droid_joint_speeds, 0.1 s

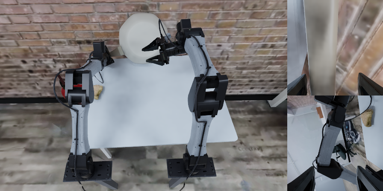R joints 3 116 115 -69 -71 35, 420 -53 294, 7 95 -30, -24 -28 -93, 55. L joints -4 143 112 -1 -1 -113, 674 188 67, 84 -4 -54, 52 36 77, 64. Camera -138 -33 829, 54 0 -84, -3 -100 -2

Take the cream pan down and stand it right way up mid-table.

[0.00, 0.00, 0.00, 0.00, 0.00, 0.00, 0.44, 0.01, -0.01, -0.03, 0.01, 0.01, -0.01, 0.35]
